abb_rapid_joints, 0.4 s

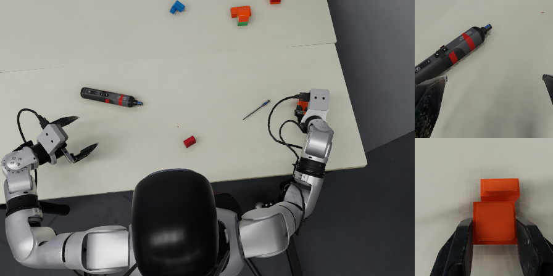R joints -21 -38 -26 9 14 65 21, 327 -355 18, 70 -10 -71, -17 -99 -3, 29. L joints -11 66 -2 22 -40 -8 -68, 286 248 91, 53 -73 -44, -84 -53 -14, 81. Camera 21 -33 880, 27 -4 -96, -9 -100 1
T_ROB_R: MoveAbsJ [-21.3,-37.8,-25.8,8.6,14.3,64.7,20.7], vmax, fine, tool0;
T_ROB_R: g_MoveTo 29.5;
T_ROB_L: MoveAbsJ [-11.2,66.4,-2.0,21.6,-39.9,-8.5,-68.0], vmax, fine, tool0;
T_ROB_L: g_MoveTo 81.2;

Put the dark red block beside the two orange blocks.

T_ROB_R: MoveAbsJ [-20.4,-37.5,-24.9,7.9,13.7,64.4,20.0], vmax, fine, tool0;
T_ROB_R: g_MoveTo 45.9;
T_ROB_L: g_MoveTo 81.8;
